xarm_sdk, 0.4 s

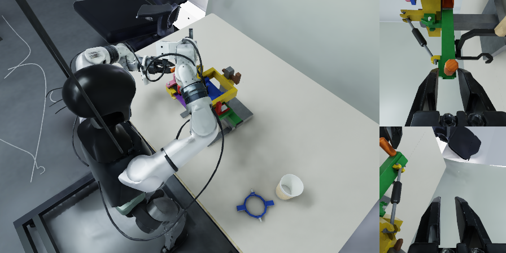R 365 118 322, 59 66 -47, 28 37 88, 16. L 341 187 176, 64 -77 -1, -1 1 -100, 24. Camera -35 -357 824, 34 40 -85, 76 -65 0
right.set_servo_cartesian([365.2, 118.3, 322.0, 117.8, 1.7, 139.4])
right.set_gripper_position(161)
left.set_servo_cartesian([341.1, 187.1, 175.8, -90.5, 0.0, -140.2])
left.set_gripper_position(245)

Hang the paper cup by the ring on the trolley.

right.set_servo_cartesian([370.5, 90.2, 327.9, 116.9, 5.9, 141.4])
right.set_gripper_position(302)
left.set_servo_cartesian([339.1, 188.2, 175.5, -90.3, -0.5, -140.5])
left.set_gripper_position(255)
